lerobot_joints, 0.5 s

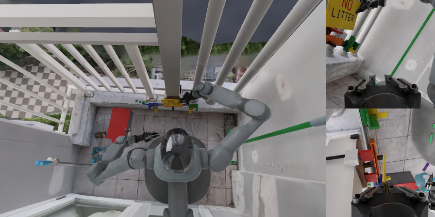R joints 62 54 -108 103 -93 17 34, 424 -9 449, -5 58 -82, -99 9 12, 4. L joints 104 -34 -24 -97 -58 -15 68, 187 154 325, 24 -97 -5, -82 -23 53, 21. Camera -11 6 1834, 26 7 -96, 4 -100 -7
{"right_j1.pos": 62.5, "right_j2.pos": 54.3, "right_j3.pos": -108.3, "right_j4.pos": 102.8, "right_j5.pos": -93.4, "right_j6.pos": 17.1, "right_j7.pos": 34.0, "right_grip.pos": 4, "left_j1.pos": 103.5, "left_j2.pos": -33.9, "left_j3.pos": -23.8, "left_j4.pos": -96.7, "left_j5.pos": -58.4, "left_j6.pos": -14.7, "left_j7.pos": 67.6, "left_grip.pos": 21}

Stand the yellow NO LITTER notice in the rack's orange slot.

{"right_j1.pos": 55.7, "right_j2.pos": 48.1, "right_j3.pos": -109.9, "right_j4.pos": 101.2, "right_j5.pos": -101.7, "right_j6.pos": 1.7, "right_j7.pos": 33.7, "right_grip.pos": 0, "left_j1.pos": 103.5, "left_j2.pos": -33.8, "left_j3.pos": -23.8, "left_j4.pos": -96.5, "left_j5.pos": -58.2, "left_j6.pos": -14.8, "left_j7.pos": 67.3, "left_grip.pos": 20}
